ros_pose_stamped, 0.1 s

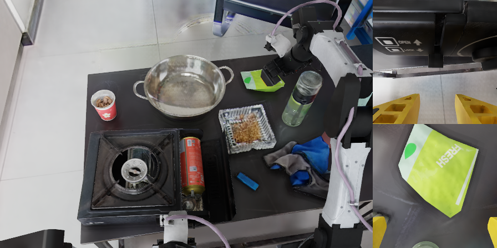R 524 -351 114, 36 8 -93, 39 -92 8, 94. L 87 57 37, 57 -9 -82, -13 -99 2, 32. Camera -88 66 826, 55 -10 -83, -18 -98 0
right_pose: {position: {x: 0.5237, y: -0.3506, z: 0.1145}, orientation: {x: 0.960, y: 0.205, z: 0.189, w: 0.000}}
right_gripper: {position: 0.0940}
left_pose: {position: {x: 0.0874, y: 0.0574, z: 0.0372}, orientation: {x: 0.951, y: -0.057, z: 0.302, w: 0.030}}
left_gripper: {position: 0.0316}

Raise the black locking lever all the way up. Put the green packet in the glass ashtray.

right_pose: {position: {x: 0.5343, y: -0.3577, z: 0.1154}, orientation: {x: 0.955, y: 0.213, z: 0.206, w: -0.006}}
left_pose: {position: {x: 0.0935, y: 0.0585, z: 0.0292}, orientation: {x: 0.947, y: -0.063, z: 0.313, w: 0.021}}
left_gripper: {position: 0.0310}
